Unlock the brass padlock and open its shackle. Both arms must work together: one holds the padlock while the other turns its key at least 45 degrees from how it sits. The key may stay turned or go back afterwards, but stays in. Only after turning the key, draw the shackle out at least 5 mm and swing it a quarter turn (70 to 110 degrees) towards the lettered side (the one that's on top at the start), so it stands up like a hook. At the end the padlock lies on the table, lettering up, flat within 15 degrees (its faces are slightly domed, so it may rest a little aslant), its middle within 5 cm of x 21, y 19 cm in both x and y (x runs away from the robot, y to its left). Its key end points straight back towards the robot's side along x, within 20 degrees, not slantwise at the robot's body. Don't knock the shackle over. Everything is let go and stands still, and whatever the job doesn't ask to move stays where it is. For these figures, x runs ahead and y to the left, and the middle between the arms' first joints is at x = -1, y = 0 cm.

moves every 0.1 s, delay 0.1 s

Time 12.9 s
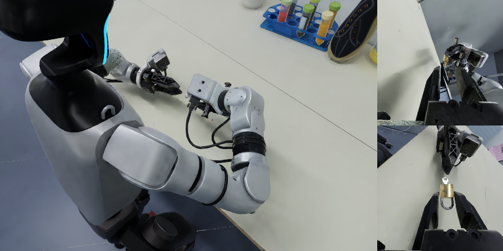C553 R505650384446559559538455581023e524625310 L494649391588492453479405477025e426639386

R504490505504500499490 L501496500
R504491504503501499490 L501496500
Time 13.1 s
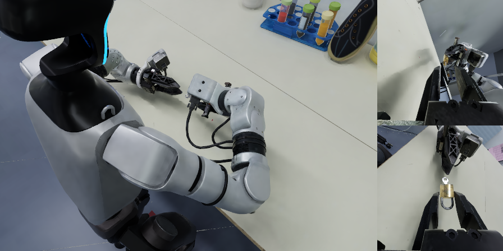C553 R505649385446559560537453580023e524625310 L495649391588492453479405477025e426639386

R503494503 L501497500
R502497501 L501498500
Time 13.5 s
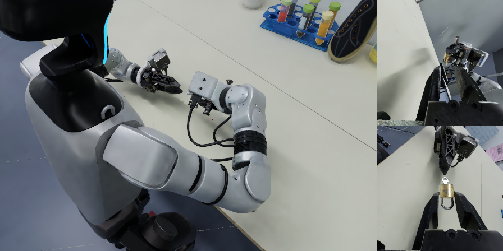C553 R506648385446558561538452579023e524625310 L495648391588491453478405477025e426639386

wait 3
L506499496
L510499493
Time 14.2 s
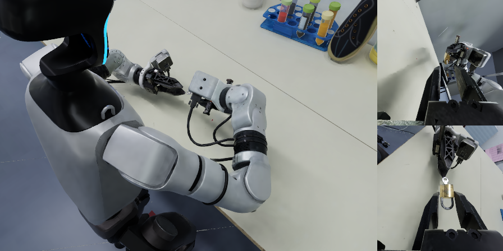C553 R506648385447558561538452579023e524625310 L497647390587490452477405478025e428639385

L508500496500500500492
L508501495499500501495
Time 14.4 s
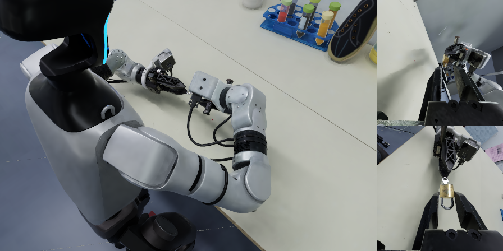C553 R506648385447558561538452579023e524625310 L499647389587490452477405478018e429640385

L508500495
L507499496
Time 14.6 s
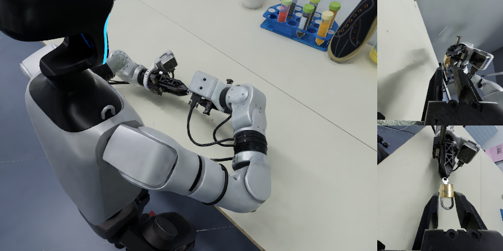C553 R506648385447558561538452579023e524625310 L500647388587490452477405479017e430640385

L506499497
L505499497
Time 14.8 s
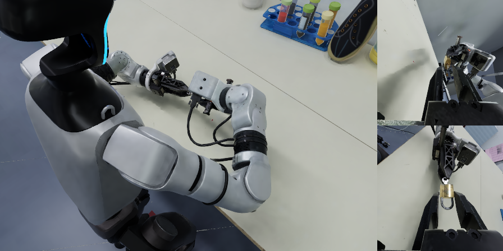C553 R506648385447558561538452579023e524625310 L501647387587490452478405479017e430640384

L503499498500500499484
L502499499500500499484
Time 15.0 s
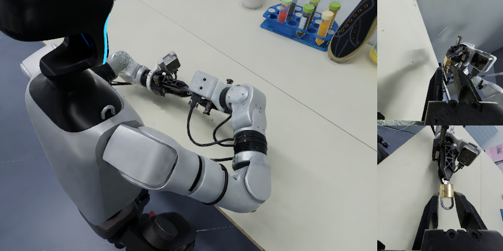C553 R506648385447558561538452579023e524625310 L502647387587490452477405479006e431641384

L501499500501500500495
hold
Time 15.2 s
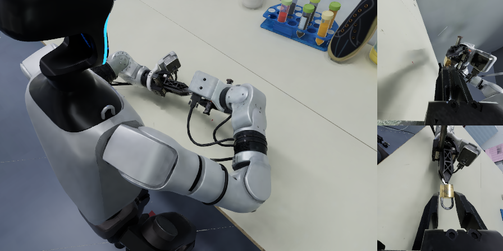C553 R506648385447558561538452579023e524625310 L502647387587490452477405479002e431641384

hold
hold
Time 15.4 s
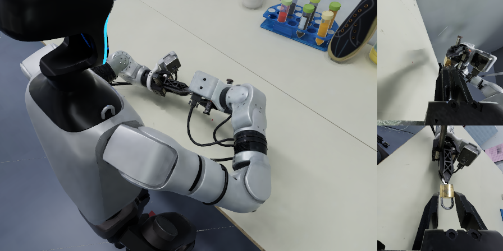C553 R506648385447558561538452579023e524625310 L502647387587490452477405479002e431641384

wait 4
L501500500513499492499
L501500500526497485499
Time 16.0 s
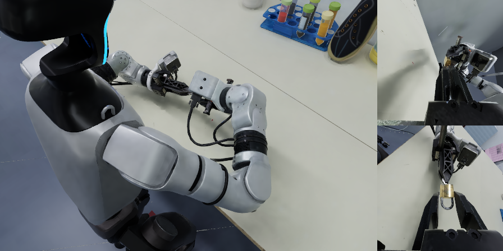C553 R506648385447558561538452579023e524625310 L502647387587490452476406476002e430641384

L500500500536496479499
L500500500539496478499
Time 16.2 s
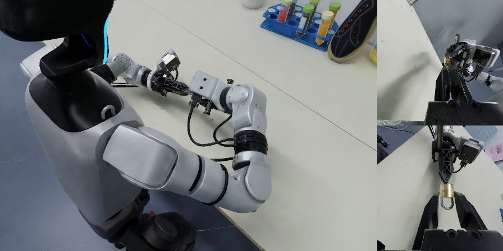C553 R506648385447558561538452579023e524625310 L502647387587490452467416457002e429641383

L500500500540496478499
L500500500540495478499
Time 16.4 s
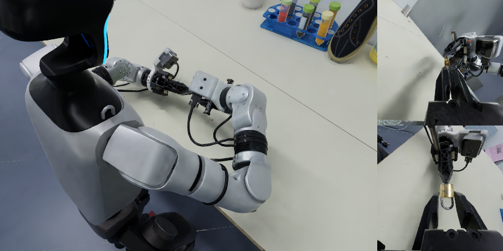C553 R506648385447558561538452579023e524625310 L502647387587490452458433439002e428642381

L500500500540495478499
L500500500541495478499
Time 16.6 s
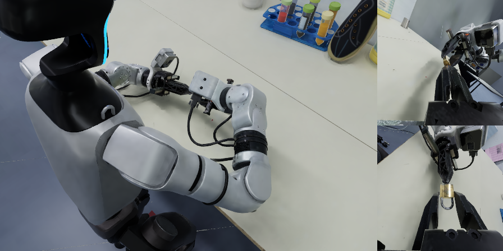C553 R506648385447558562538452579023e524625310 L502647387587490452453454424002e428643379

L500500500527497485499
L500500499514499493499
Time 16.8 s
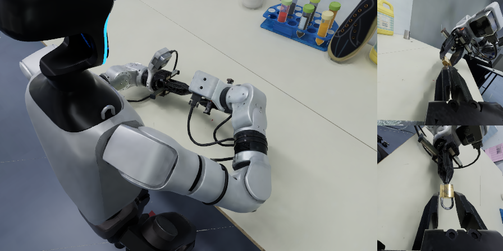C553 R506648385447558562538451579023e524625310 L502647387587490452451476416002e428644378

L499500499504500498499
hold
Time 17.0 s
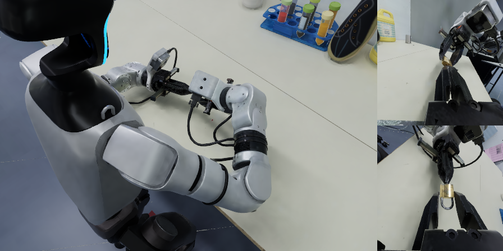C553 R506648385447558562538451579023e524625310 L502647387587490452451478416002e428644378

hold
L499501499502500499521
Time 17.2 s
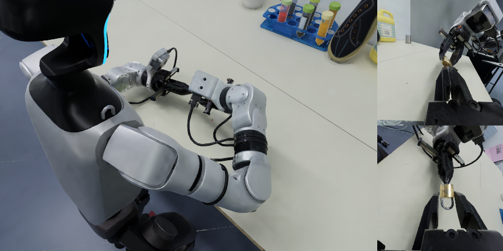C553 R506648385447558562538451579023e524625310 L502647387587490452451479416002e428644378

L499501500501500500521
L499502500508499504517
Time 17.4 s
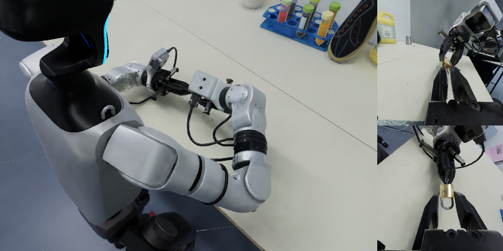C553 R505648385446558561538452579023e524625310 L502646387587489452451481415020e428644378

R502499500 L499503499516498507505
R502499500 L500502498527495511507
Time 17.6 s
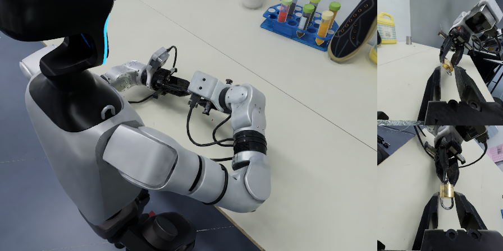C553 R505648385446558561538452579023e524625310 L502646387588496452452486413024e426643378

R502499500 L501502497533494513506
L501502498537494514508
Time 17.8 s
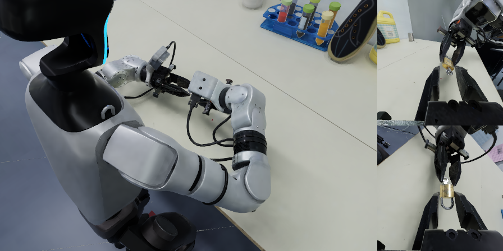C553 R505648385446558561538452579023e524625310 L502646387589511456456500410029e423642380

L502502498537494514506
L501502499537492514508
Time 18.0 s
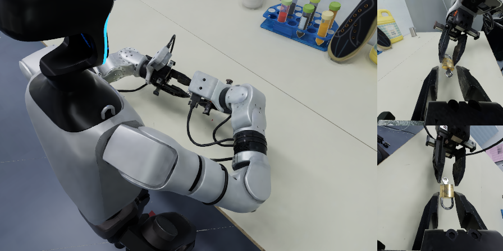C553 R506648385446558561538452579023e524625310 L503646386589528463457518411034e421640382

L501502500538492514506
L502503502529493511500
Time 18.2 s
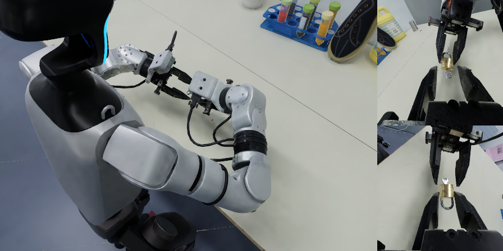C553 R506648385447558561538452579023e524625310 L503646385587541474458534416039e420638384

L503504503520494508500
L502507504509496505500
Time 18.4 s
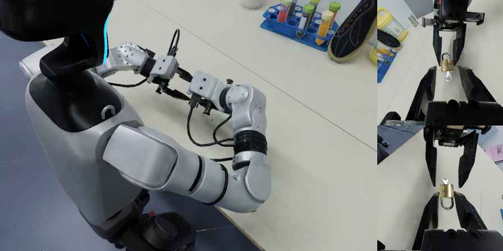C553 R506648385447558561538452579023e524625310 L504646385586548482459543420039e421637386

L501506504504497503500
L500505505501498502500
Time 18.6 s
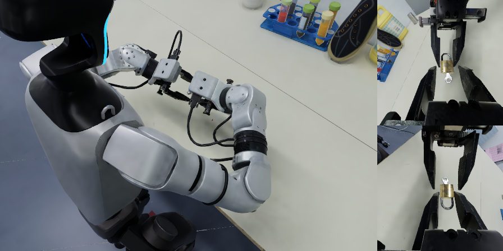C553 R506648385447558561538452579023e524625310 L504646385585550483458545421039e422637387

L500504506501497501500
L499503506
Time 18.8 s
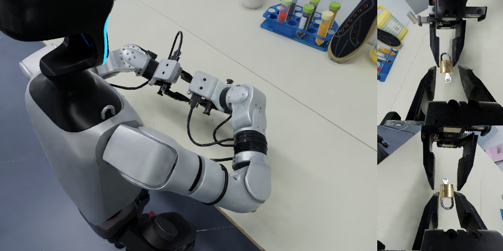C553 R506648385447558561538452579023e524625310 L505646385585550483458545421039e422637387

L499503506
L499503505
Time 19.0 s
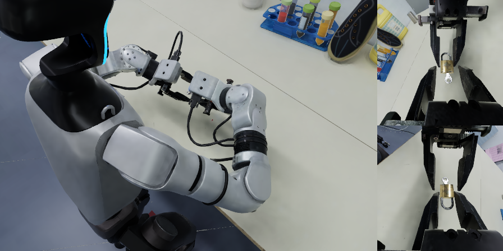C553 R506648385447558561538452579023e524625310 L505646385585550484459545421039e422637387

L499503505
L499503504
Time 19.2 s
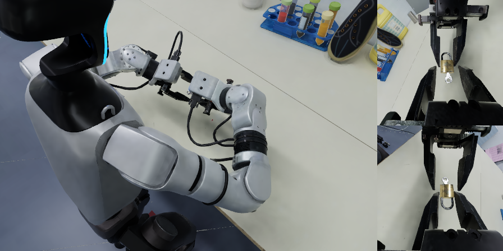C553 R506648385447558561538452579023e524625310 L505647385585550485459545421039e422637387

L499502503
L500501502
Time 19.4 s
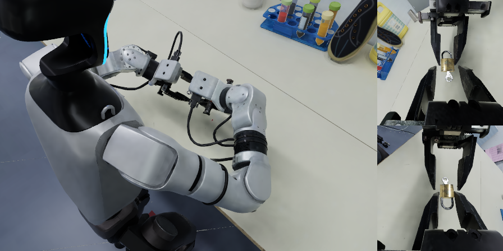C553 R506648385447558561538452579023e524625310 L504647386585551485460545420039e422637387

hold
hold
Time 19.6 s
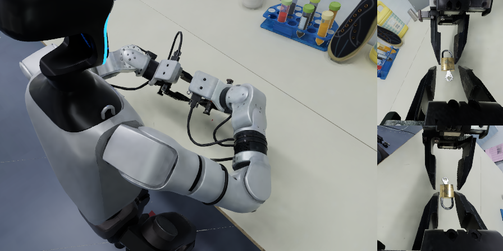C553 R506648385447558561538452579023e524625310 L504647386585551486460545420039e422637387

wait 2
L501499499
hold
L501500499500501500494
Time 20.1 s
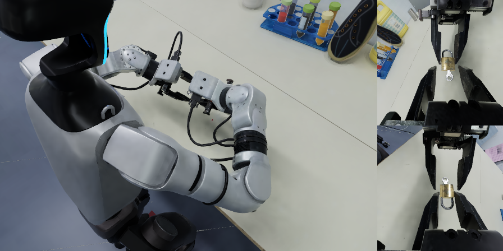C553 R506648385447558561538452579023e524625310 L505647386585551486460545420039e422637387

L501500498500501500494
L501500498500501500463
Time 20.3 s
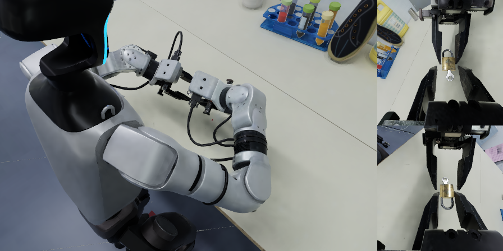C553 R506648385447558561538452579023e524625310 L505647386585551486460545420035e422637387

L500500498500501500466
L500499500500500500478
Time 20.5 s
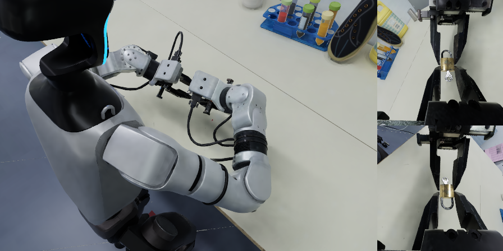C553 R506648385447558562538452579023e524625310 L505647386585551486460545420023e423637387

L500500500500500500478
L500500500500500500478
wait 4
R499500500500499500514
R499500500500499500509
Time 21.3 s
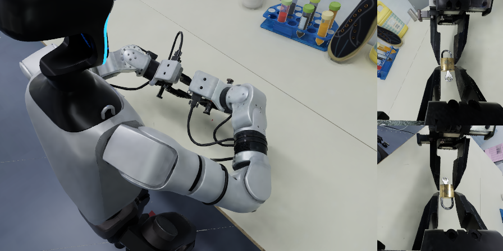C553 R506648385447558561538452579024e524625310 L505647386585551486459545420023e423637387

R500500500500500500506
hold
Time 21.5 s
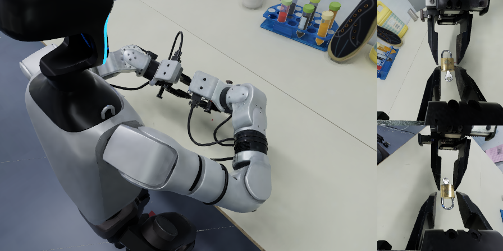C553 R506648385446558561537452579032e524625310 L505647386585551486459545420023e423637387

hold
hold
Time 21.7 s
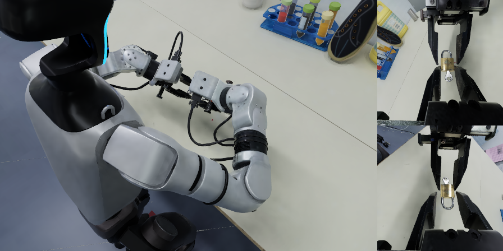C553 R506648385446558561538452579032e524625310 L505647386585551486459545420023e423637387

R502500499501499501500
R505500498502499502500
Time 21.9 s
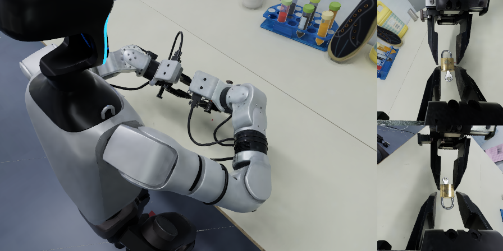C553 R506648385446558561537452579032e524625310 L505647386585551486459545420023e423637387

R506500497502499502500
R507499497502499503500
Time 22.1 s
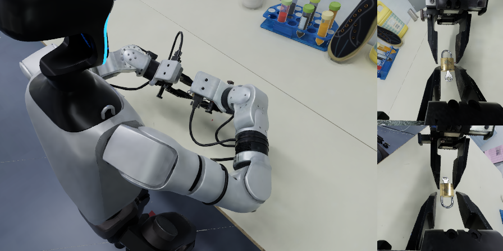C553 R507648385445556562538451579032e524625310 L505647386585551486459545420023e423637387

R507499496502498503500
R507500497502499503500
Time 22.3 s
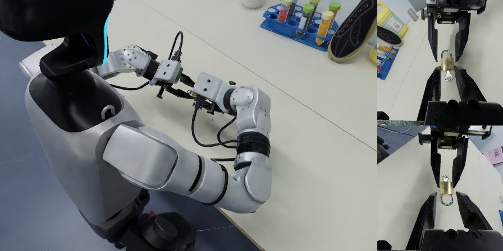C553 R508648384443555562538451578032e524625310 L505647386585551486459545420023e423637387

R503500498
hold
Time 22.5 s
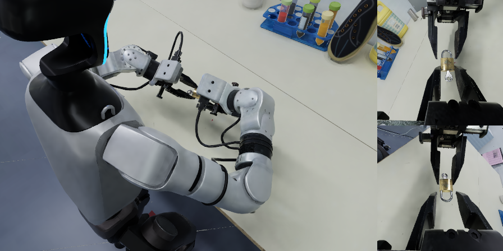C553 R509648384443553562538450578032e524625310 L505647386585551486459545420023e423637387

hold
hold
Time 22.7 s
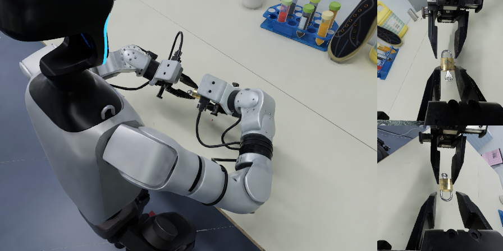C553 R509647384443553562538450578032e524625310 L505647386585551486459545420023e423637387

R500500499500500500469
R500500499500500500469
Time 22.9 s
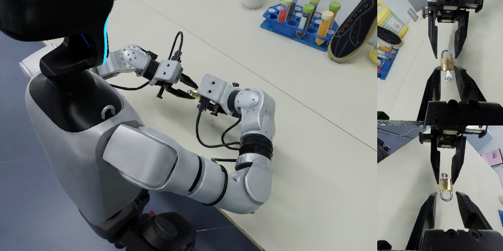C553 R509647384442553562538450578021e524625310 L505647386585551486460545420023e423637387

R500500500500500500481
R500500500500500500481
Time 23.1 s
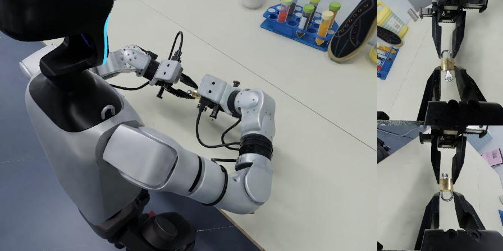C553 R509648384442553562538450578020e524625310 L505647386585551486460545420023e423637387

R501500500500500500481
R502500499
R504500498
R506500497
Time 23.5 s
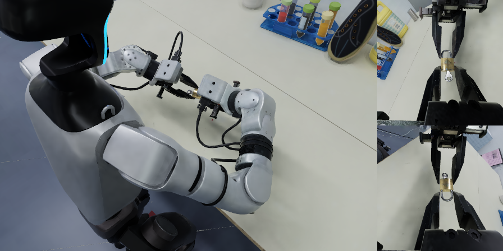C553 R509647384442553562538450578020e524625310 L505647386585551486460545420023e423637387

R507500496
R506500497
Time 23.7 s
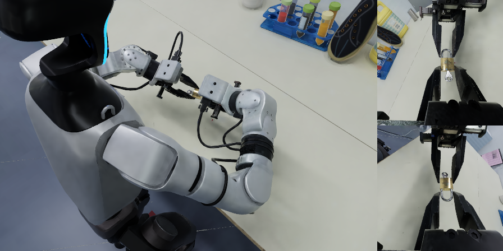C553 R510647383442553562538450578020e524625310 L505647386585551486460545420023e423637387

R504500498
R503500498
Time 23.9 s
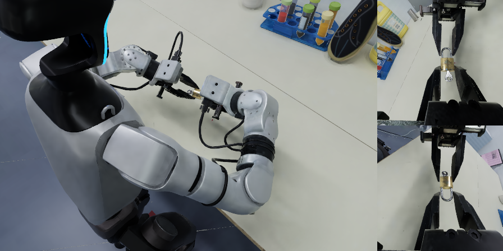C553 R510647383442553562538450578020e524625309 L505647386585551486460545420023e423637387

R503500498
R503500498
R503500499
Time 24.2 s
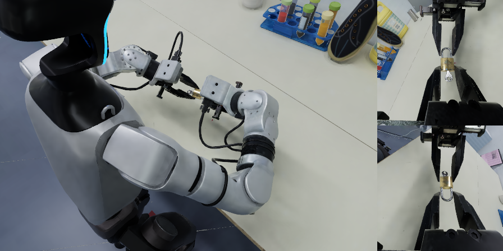C553 R510647383442552562538450578020e524625309 L505647386585551485459545420023e423637387

R503501499
R502501499
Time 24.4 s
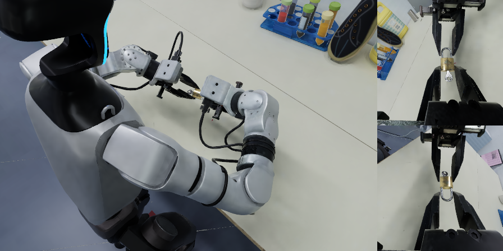C553 R510647383442552562538450578020e524625309 L505647386585551485459545421023e423637387

R502500499506500495490 L500501500494501504490
R502500499513499491490 L500501501488501508490
R501499500518498488490 L500502501484501510490
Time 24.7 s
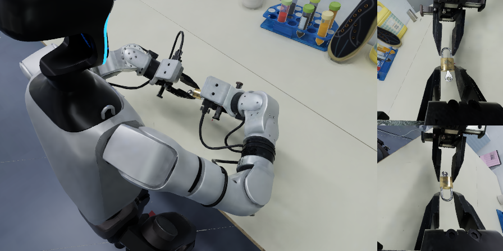C553 R510647383443550566536444574020e524626308 L505647386583553481457539419023e424636388

R501500500519498487490 L499503501482501511490
R500501499519498487490 L499504500482502510490
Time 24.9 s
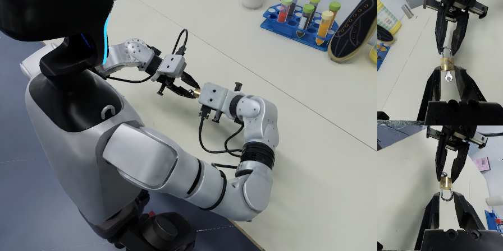C553 R510646383446545571531433567020e523627306 L505647386580555475454529416023e427636390

R500501499519498487490 L499504500482502511490
R500501499519498488490 L499503500482502511490
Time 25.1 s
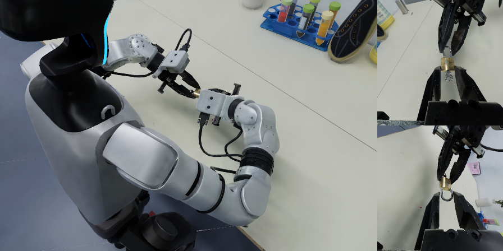C553 R511646383448540576525423558020e522628305 L505647386576557469452517414023e430635391

R500501499519498488490 L498503500481502511490
R499502499519498488490 L498504500481502511490
